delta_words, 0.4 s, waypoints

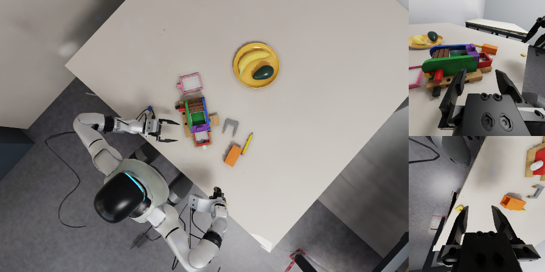R 44 1237 -186, -5 96 26, 18 -25 95, 48. L -114 1243 64, 98 17 -13, -13 -1 -99, 60. Camera 1327, 0 100 4, 100 0 0

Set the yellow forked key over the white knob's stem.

R right 16 down 21 near 55 tipnear 12 ccw 21 tipright 18 open 1 L right 0
